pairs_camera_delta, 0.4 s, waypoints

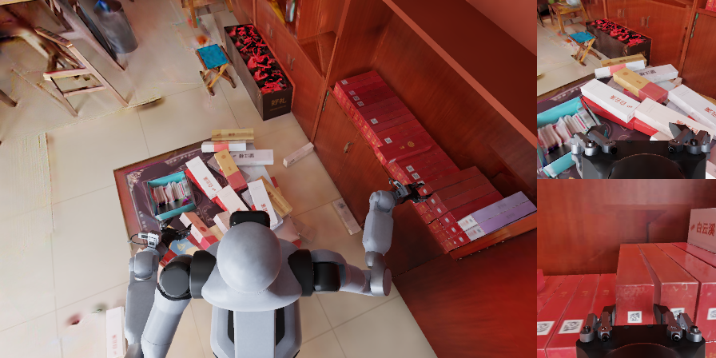R 764 53 1383, 92 -15 38, 32 83 -45, 52. L -385 188 1290, 21 -40 89, 97 23 -12, 90. Camera 1360, 2 -48 -88

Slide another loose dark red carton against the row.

R: position x=-18 y=+8 z=-2 rotation rx=-0.2 ry=-0.1 rz=+0.1 grip=+4
